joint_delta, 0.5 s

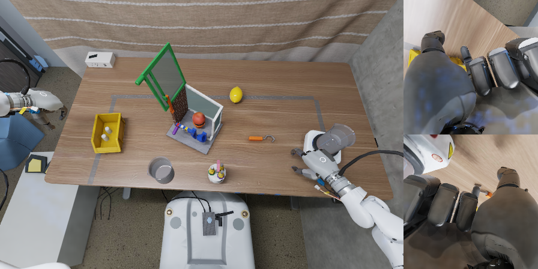R joints -97 -50 21 -98 -48 30 -8, 410 -366 47, 33 16 -93, -94 -4 -34, 42, tips -58 -136 238, -55 -189 239, -26 -143 137, -5 -145 133, 14 -152 126. L joints 13 72 28 -58 47 -61 -33, 511 584 183, -16 43 -89, 95 -17 -25, 35, tips -61 147 218, -61 192 219, -29 154 120, -8 155 117, 11 162 110. Camera 146 2 863, 42 2 -91, 2 -100 -2

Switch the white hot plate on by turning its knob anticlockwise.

R408559572455292403342503t500500500i500501500l500500500 L500500500500500500500503t500501500i500499500m500500500
